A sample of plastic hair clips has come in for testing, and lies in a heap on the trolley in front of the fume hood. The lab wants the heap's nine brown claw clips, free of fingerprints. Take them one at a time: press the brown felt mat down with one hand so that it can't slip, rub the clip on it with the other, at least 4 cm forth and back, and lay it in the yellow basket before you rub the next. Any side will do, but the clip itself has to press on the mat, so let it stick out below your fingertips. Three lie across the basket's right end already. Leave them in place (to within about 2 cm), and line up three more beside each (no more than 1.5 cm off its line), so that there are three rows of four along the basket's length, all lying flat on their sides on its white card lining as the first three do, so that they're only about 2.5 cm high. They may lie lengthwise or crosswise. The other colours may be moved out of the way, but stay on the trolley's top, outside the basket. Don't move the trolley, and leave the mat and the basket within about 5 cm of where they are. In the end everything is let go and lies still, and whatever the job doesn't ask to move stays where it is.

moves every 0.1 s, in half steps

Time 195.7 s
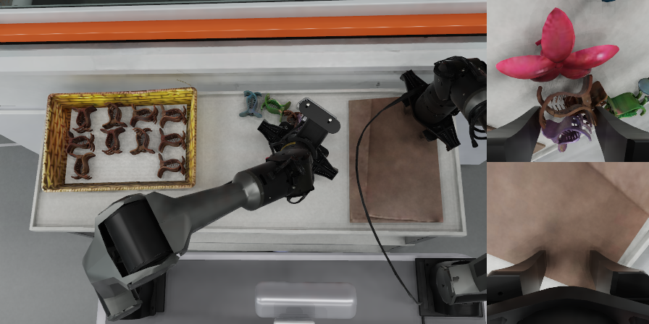C575 R568730330498600505454495588051 L509724320508587549419478554053

R507508477492496498500 L493512497
R507508477491496496500 L500500500500500500490
R505508478491496496500
R505508478491496496500
R507508477491496496500
R507508477491496496500 L499476498
R507508477491496496500 L500452496
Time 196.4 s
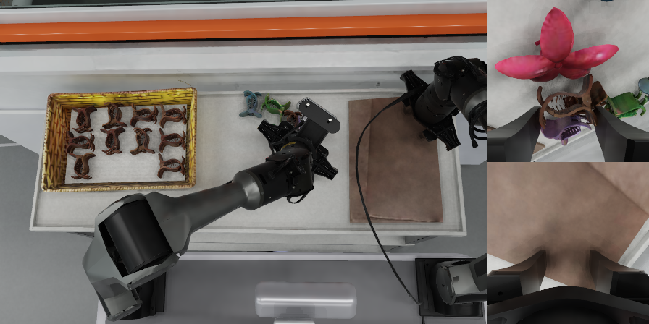C575 R568730330498600505454495588051 L509724320508587548419477554053

R507508477491496496500 L499426494503498501490
R507508477491496496500 L501400495
R507508477491496496500 L507388489501498495490
R507508477491496496500 L508388479496498493490
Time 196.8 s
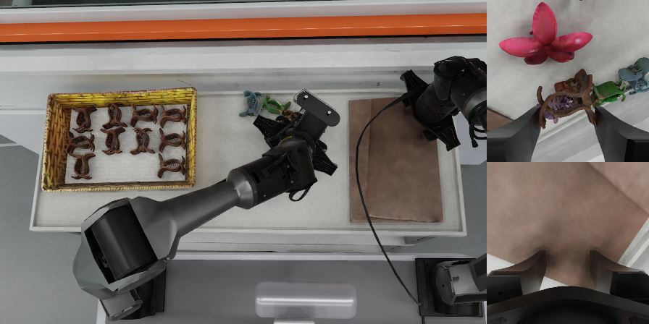C575 R568730330498600505454495588051 L508714319505588547418477552053

R507506477491496496500 L511440433474486492490
R507506477491496496500 L512490389454472490490
R507508477491496496500 L514528361439462492490
R507506477491496496500 L515542351433458494490
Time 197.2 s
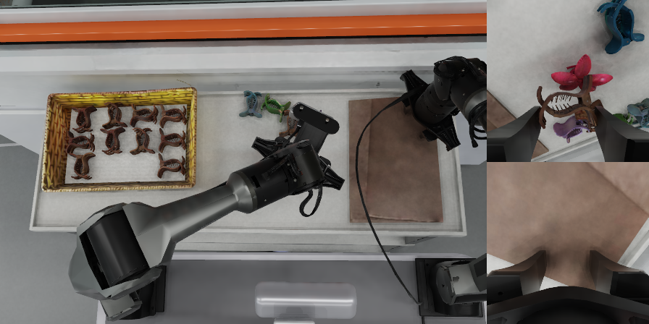C575 R568730330498600505454495588051 L508714303501597524410491542053

R507506477491496496500 L514536372441464496490
R507506477491496496500 L515528393452472499490
R507506477491496496500 L510512431471484499490
R507506477491496496500 L505500457484492500490
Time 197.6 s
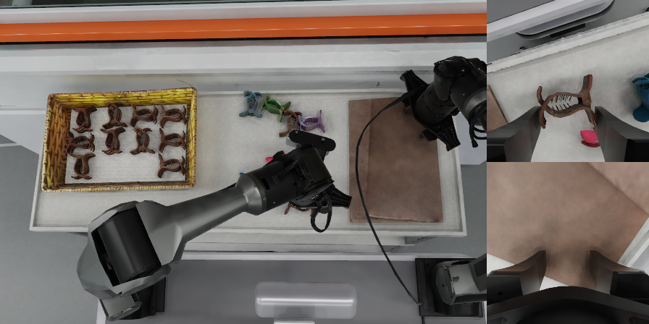C575 R568730330498600505454495588051 L510720290501600503404500528053

R507506477491496496500 L503494475493498500490
R507506477492496498500 L504492479
R507506477491496496500 L504490479
R505506478491496496500 L505490481
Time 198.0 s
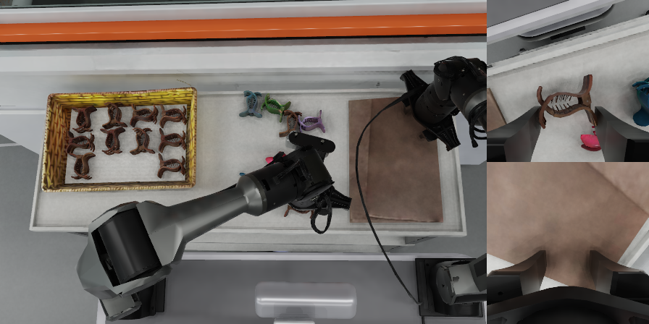C575 R568730330498600505454495588051 L509720289500600502404500528053

R504506476491496496500 L504490484
R507506477491496496500 L504490491
R507506477491496496500 L504492495
R507506477491496496500 L504492500
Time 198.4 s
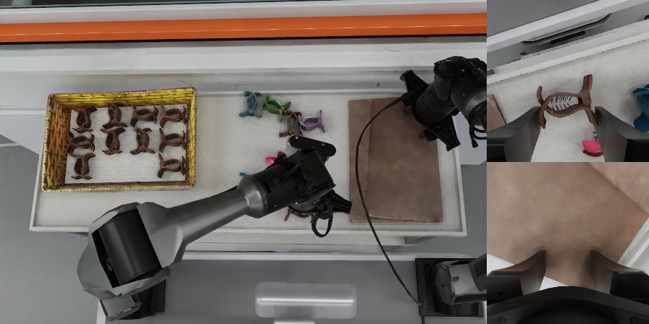C575 R568730330498600505454495588051 L510720288500600500404500528053

R507506477491496496500 L503494501
R507506477491496496500 L503496501
R507506477491496496500
R507506477491496496500
R507506477491496496500
R507504477491496496500
R507506477491496496500 L500476500503500493490
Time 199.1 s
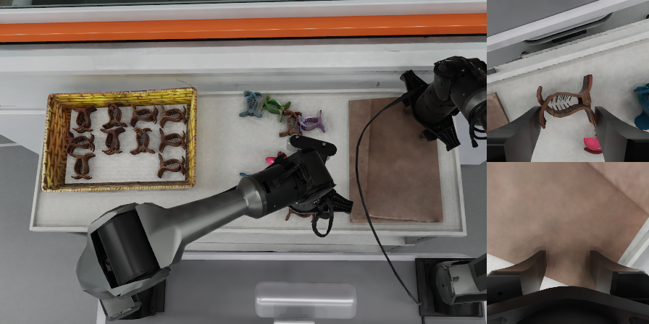C575 R568730330498600505454495588051 L510719288501600501404501528053

R507506477491496496500 L500452500506500487490
R507504477491496496500 L503434501509500480490
R507504477491496496500 L504428502511502479490
R507504477491496496500 L541448529517508471490
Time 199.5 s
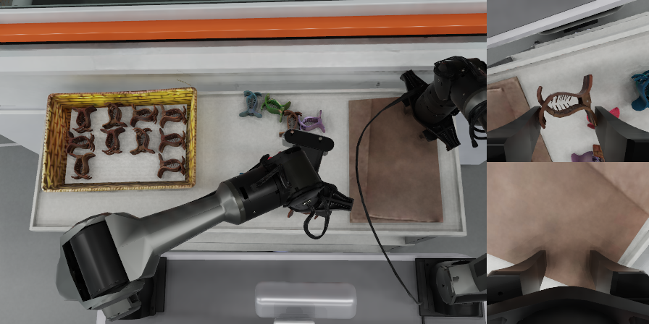C575 R568730330498600505454495588051 L511707288512599506405510529053

R507504477491496496500 L579468553526516461490
R507504477491496496500 L616484579535524450490
R507504477491496496500 L640488595543528444490
R507504477491496496500 L644508602540522450490
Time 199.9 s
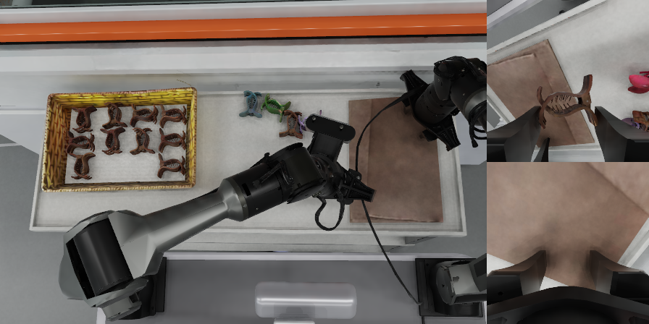C575 R568730330498600505454495588051 L527706297535592518413525542053

R507504477491496496500 L644520602535518458490
R507504477491496496500 L624536589525510471490
R507504477491496496500 L604542575516504481490
R507504477491496496500 L566540551511502484490
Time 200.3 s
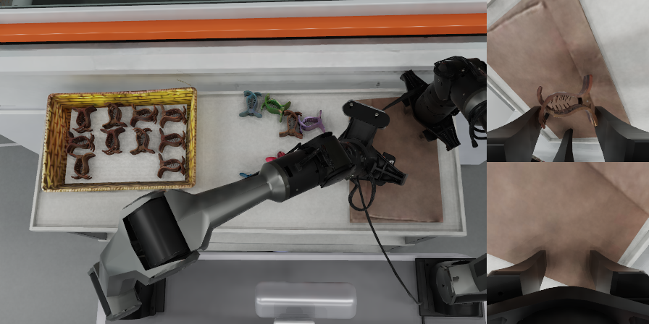C575 R568730330498600505454495588051 L543717308544587522418529549053

R507504477491496496500 L537532534511502484490
R507504477491496496500 L520520525511500484490
R507504477491496496500 L514514519511500484490
R507504477491496496500 L510506517509500488490
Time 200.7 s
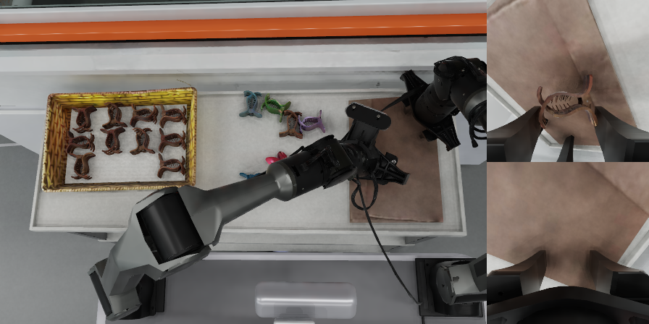C575 R568730330498600505454495588051 L546721309547585524419531550053

R507504477491496496500 L508506516508500490490
R507504477491496496500 L507506515506500494490
R507504477491496496500 L507504515506500494490
R507504477491496496500 L507504515506502494490
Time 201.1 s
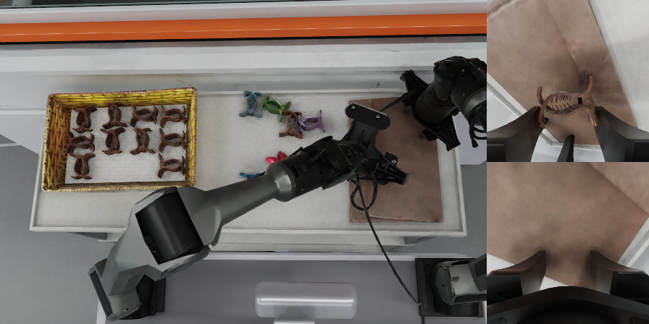C575 R568730330498600505454495588051 L546721309548584524419532550053

R507504477491496496500 L507504515506502494490
R507504477491496496500 L504506514506500494490
R507504477491496496500 L503506512505500497490
R507504477491496496500 L503504512
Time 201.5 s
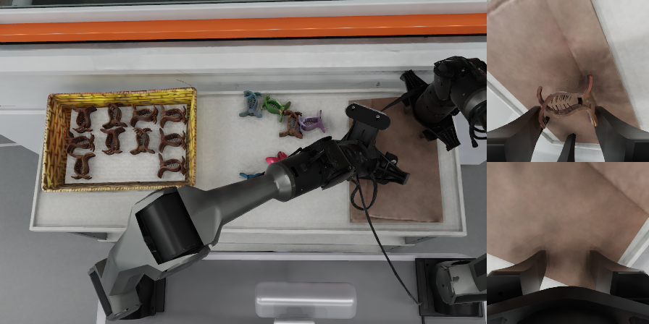C575 R568730330498600505454495588051 L546721309549584525420532550053

R507504477491496496500 L503506512
R507506477491496496500 L503506512
R507506477491496496500 L513504487503506498490
R507506477491496496500 L524502462503510498490
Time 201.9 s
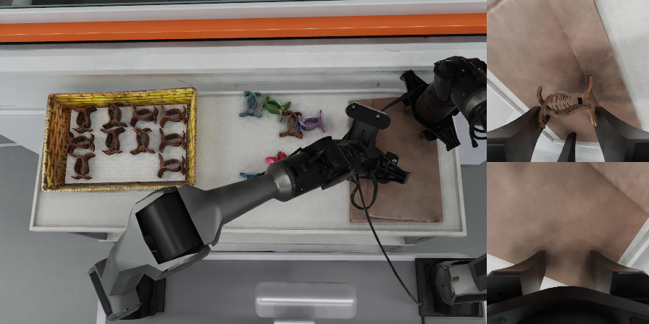C575 R568730330498600505454495588051 L547721310550583525420533551053

R507506477491496496500 L535502434502516499490
R507506477491496496500 L545504405502524499490
R507506477492496498500 L543506397498524501490
R507506477491496496500 L538506400498522501490
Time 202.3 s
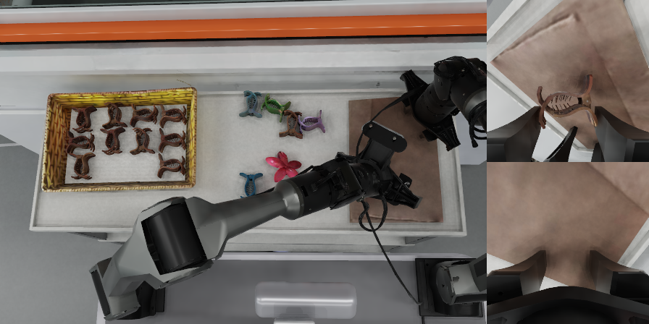C575 R568730330498600505454495588051 L553721299553582522426532560053

R505506478491496496500 L523506430498514501490
R504506476491496496500 L511506456497508502490
R507506477491496496500 L494506501497498502490
R507506477491496496500 L480506536497490502490
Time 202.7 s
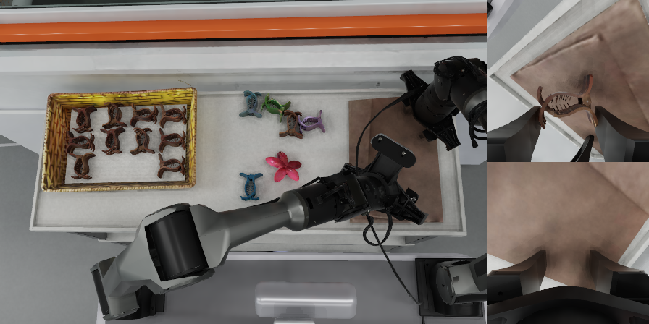C575 R568730330498600505454495588051 L555721294554582520429532562053

R507508477491496496500 L466506567497482502490
R507508477491496496500 L454504594498476501490
R507508477491496496500 L447506602499476503490
R507508477491496496500 L448506595499478503490
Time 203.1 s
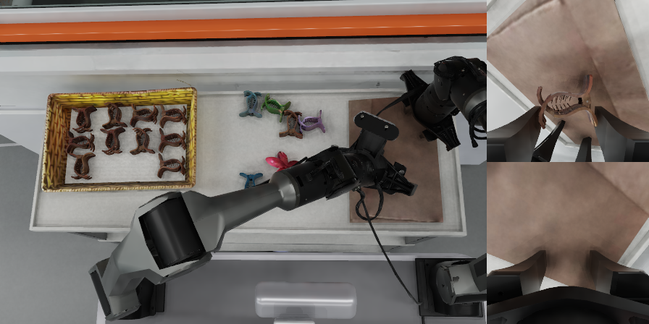C575 R568730330498600505454495588051 L549721307552582525422534553053

R507508477491496496500 L465506561500486504490
R507508477491496496500 L479506531500494504490
R507508477491496496500 L475482501
R507508477491496496500 L464458487499502505490
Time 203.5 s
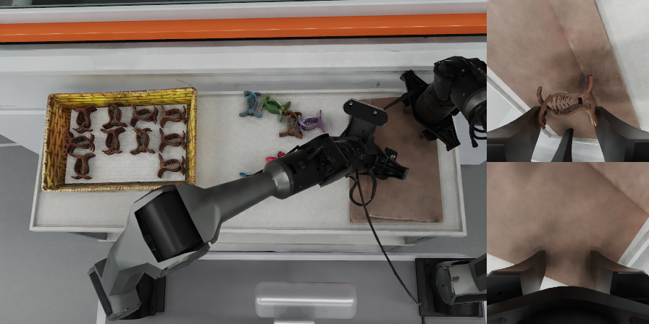C575 R568730330498600505454495588051 L545721311550583526419533549053

R507508477491496496500 L419440486497498514490
R507508477491496496500 L388422489499494517490
R507508477491496496500 L362410500501488518490
R507508477491496496500 L347410506504484521490
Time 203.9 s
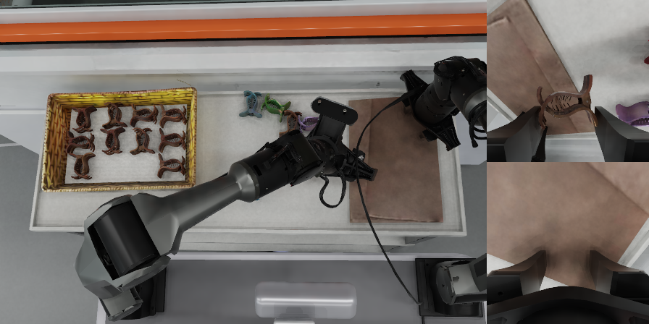C575 R568730330498600505454495588051 L526712309538589525414524545053

R507508477491496496500 L336426508504478526490
R507508477491496496500 L330442509505476527490
R507508477491496496500 L326462507502476527490
R507508477491496496500 L322478507501476525490
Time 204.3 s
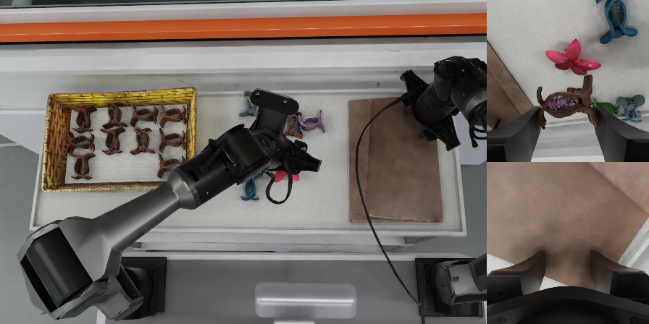C575 R568730330498600505454495588051 L498703310522593530407512534053

R507508477491496496500 L322492507498478524490
R507508477491496496500 L321498506497482525490
R507508477491496496500 L321500506492484526490
R507508477491496496500 L320502504489484525490
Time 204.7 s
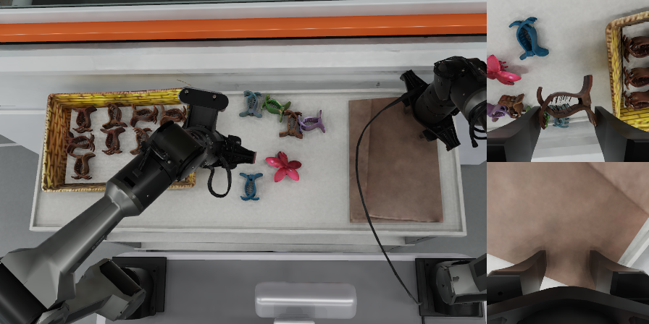C575 R568730330498600505454495588051 L468702311508595530402502521053

R507506477491496496500 L318504501486484523490
R507506477491496496500 L320506497484486519490
R507506477491496496500 L323506493480486517490
R507508477491496496500 L327508493478486513490
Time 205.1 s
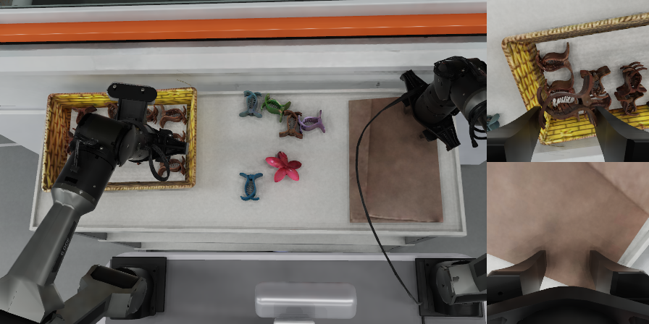C575 R568730330498600505454495588051 L438701312497597525401494511053

R507506477491496496500 L332512492475486508490
R507506477491496496500 L338516491473488505490
R507506477491496496500 L390548492462492500490
R507506477491496496500 L439578492454496493490
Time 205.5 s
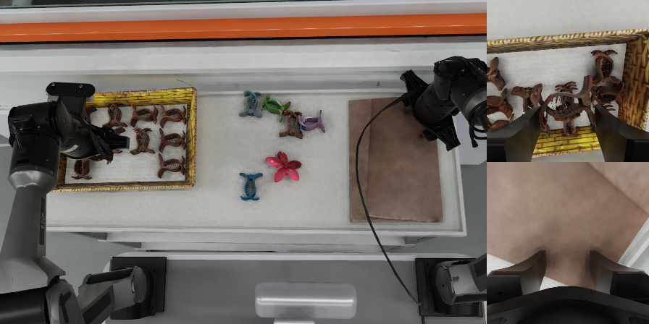C575 R568730330498600505454495588051 L413705311492599512400492504053

R507506477491496496500 L479586492454498490490
R507506477491496496500 L495580491459498490490
R507506477491496496500 L502548492473498493490
R507506477491496496500 L504524491481498495490
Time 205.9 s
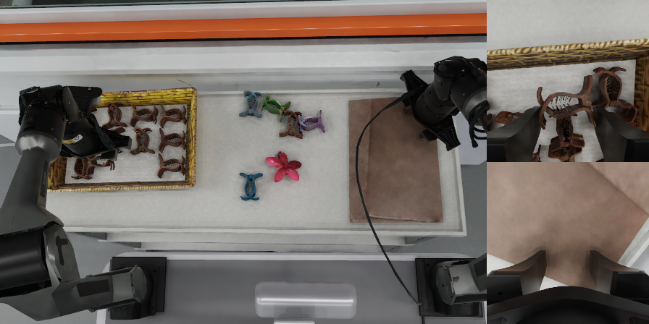C575 R568730330498600505454495588051 L412716311496600495400496505053

R507506477491496496500 L505508492489498497490
R507506477491496496500 L503504493491498496490
R507506477491496496500 L502504492491498496490
R507504477491496496500 L504504491491500496490
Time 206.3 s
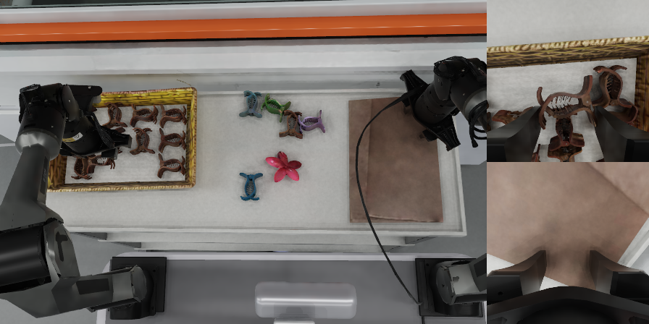C575 R568730330498600505454495588051 L412716312496600494400496505053

R507504477491496496500 L504504491492500498490
R507506477491496496500 L504502491493500500490
R507504477491496496500 L503502493
R507504477491496496500 L501500495
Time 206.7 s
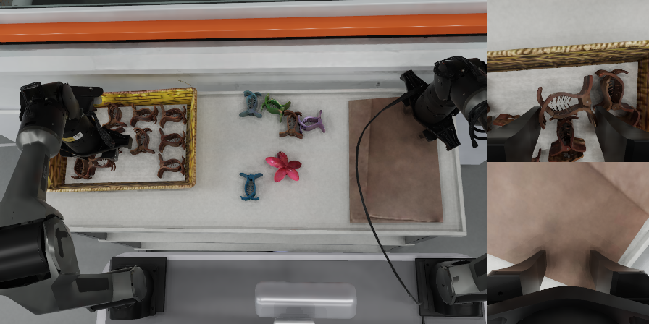C575 R568730330498600505454495588051 L412717311497600492400497505053

R507504477491496496500
R507504477491496496500
R507504477491496496500
R507504477491496496500
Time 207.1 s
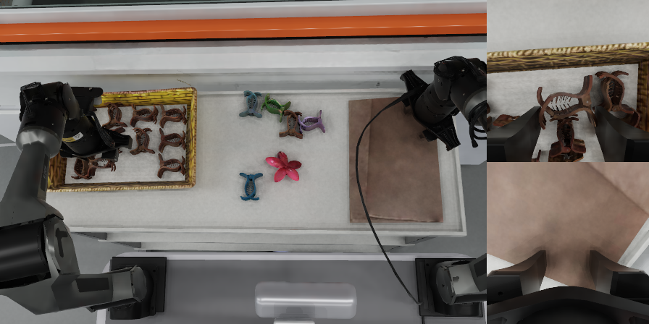C575 R568730330498600505454495588051 L412717310497600491400497504053

R507504477491496496500 L504512500493502504490
R507504477491496496500 L509524499489504509490
R507504477491496496500 L507536500488504507490
R507504477491496496500 L502538499490502506490
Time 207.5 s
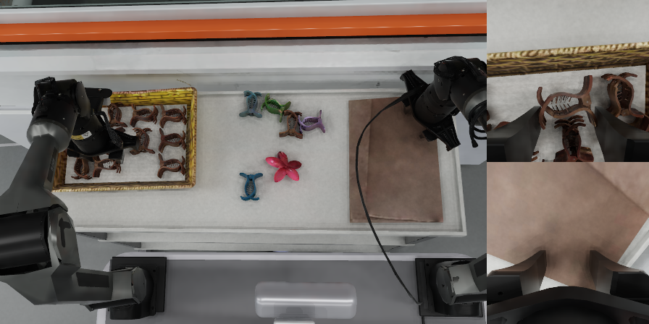C575 R568730330498600505454495588051 L414721310494599485400495505053

R507504477491496496500 L497540499492502502490
R507504477491496496500 L497540499494500501490
R507504477491496496500 L497528499
R507504477491496496500 L497516499
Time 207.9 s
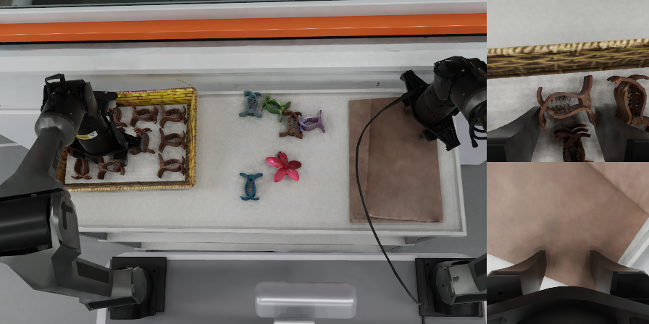C575 R568730330498600505454495588051 L414726310494598482400495505053

R507504477491496496500 L497506499
R507504477491496496500 L496504498
R507504477491496496500 L496504498
R507504477491496496500 L496504498
R507502477491496496500 L498502497
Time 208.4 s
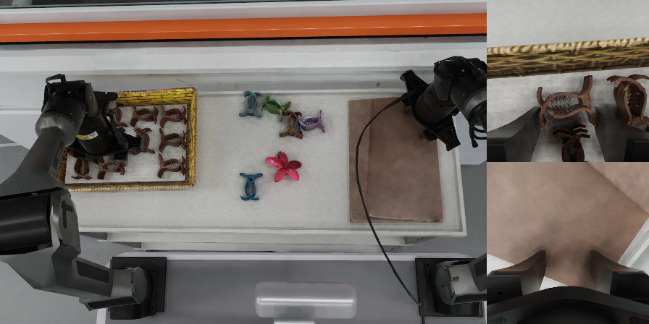C575 R568730330498600505454495588051 L413726310494598482400495505053

R507502477491496496500
R507502477491496496500
R507502477491496496500
R507502477491496496500
R507502477491496496500 L490500499
R507502477491496496500 L481500500
R507502477491496496500 L484500500
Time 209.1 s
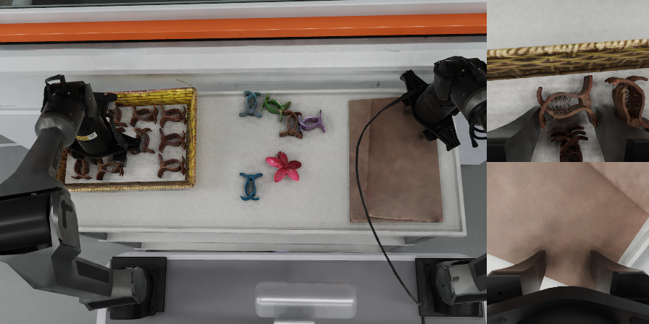C575 R568730330498600505454495588051 L412726310494598482400494505053

R507502477491496496500 L488500500
R507502477491496496500 L494500501
R507502477491496496500 L494500501
R507502477491496496500 L494500501
R507502477491496496500 L496500500
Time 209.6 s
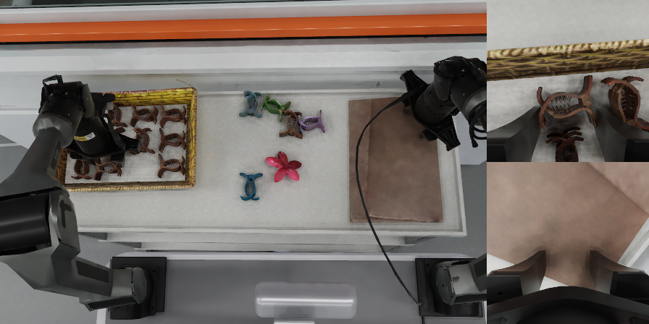C575 R568730330498600505454495588051 L412726310494598482400494506053

R507502477491496496500 L496500500
R507502477491496496500
R507502477491496496500
R507502477491496496500
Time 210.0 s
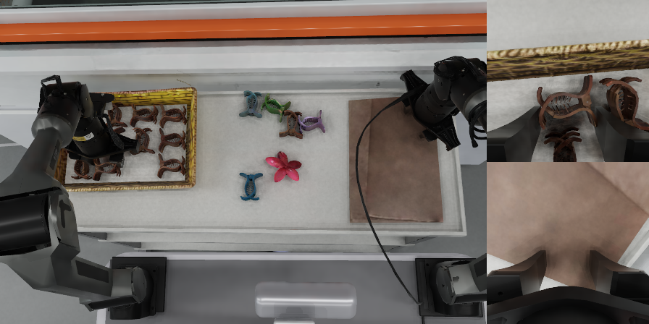C575 R568730330498600505454495588051 L411726310494598482400495506053

R507502477491496496500 L501500502500500500514
R507502477491496496500 L501500502500500500509
R507502477491496496500 L501500502500500500506
R507502477491496496500
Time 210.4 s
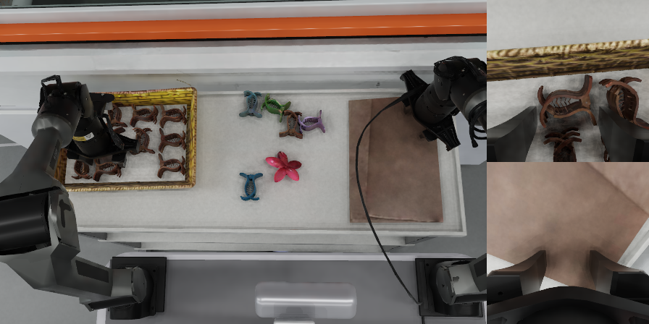C575 R568730330498600505454495588051 L411726310494598482400495506062

R507502477491496496500
R507502477491496496500
R507502477491496496500
R507500477491496496500
R507500477491496496500 L501472502508502502500
R507502477491496496500 L503444505518502503500
R507502477491496496500 L518414510527510502500
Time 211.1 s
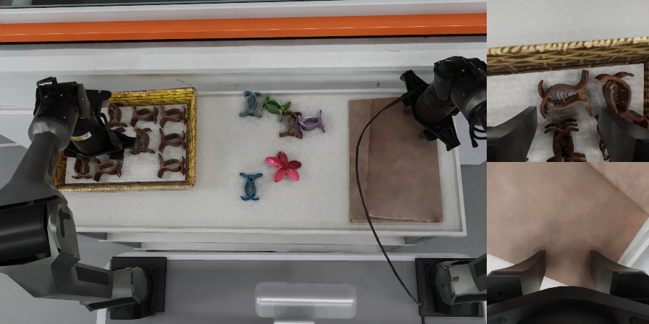C575 R568730330498600505454495588051 L411722311492599488400493506061

R507500477491496496500 L535400511532518502500
R507502477491496496500 L586430518525540494515
R507500477491496496500 L629462524515560491515
R507500477491496496500 L658488528509572488508
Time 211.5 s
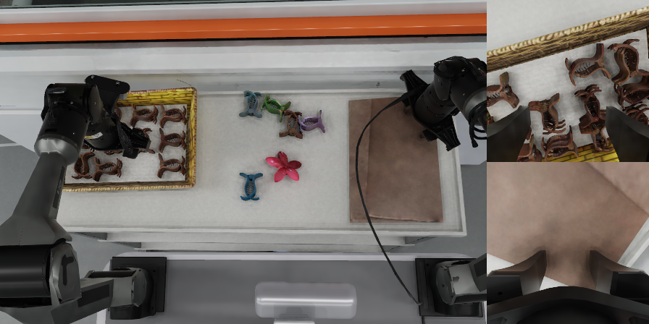C575 R568730330498600505454495588051 L424711314492600502405492529075

R507500477491496496500 L666494530509574488500
R507500477491496496500 L665496533511576487500
R507500477491496496500 L666498535510576485500
R507502477491496496500 L668498538510576485500
